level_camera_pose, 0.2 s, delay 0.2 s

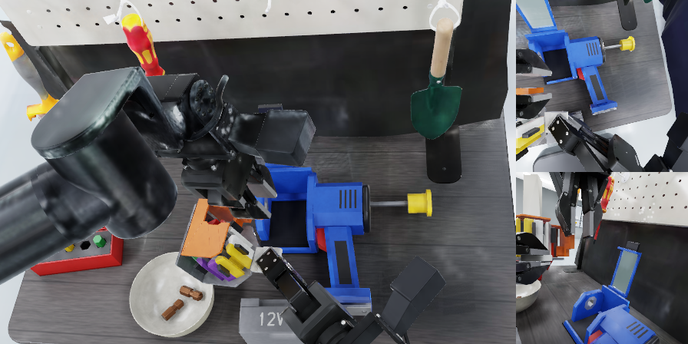R -116 691 292, -57 18 80, 27 96 -2, 7. L -124 646 356, 26 96 -3, -27 5 -96, 22. Camera 856, -16 84 52, 98 19 0
R471673323443518580527596498007 L469662339526596497473505404022

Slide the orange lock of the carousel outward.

R471673323443517580527596498000 L468658340526596498474505404022
